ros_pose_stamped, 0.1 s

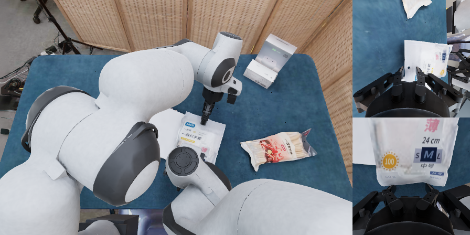R 214 -38 54, -4 -4 -100, -29 -95 5, 85. L 453 -116 84, -43 12 -90, -86 26 44, 36. Camera 146 -12 837, 38 1 -93, 3 -100 0
right_pose: {position: {x: 0.2144, y: -0.0382, z: 0.0537}, orientation: {x: 0.988, y: -0.149, z: -0.017, w: 0.023}}
right_gripper: {position: 0.0849}
left_pose: {position: {x: 0.4527, y: -0.1163, z: 0.0843}, orientation: {x: 0.579, y: -0.783, z: -0.181, w: 0.139}}
left_gripper: {position: 0.0356}

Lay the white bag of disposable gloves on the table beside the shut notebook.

right_pose: {position: {x: 0.2346, y: -0.0637, z: 0.0608}, orientation: {x: 0.980, y: -0.200, z: -0.003, w: 0.002}}
right_gripper: {position: 0.0847}
left_pose: {position: {x: 0.4413, y: -0.1443, z: 0.0789}, orientation: {x: 0.538, y: -0.802, z: -0.216, w: 0.141}}
left_gripper: {position: 0.0357}
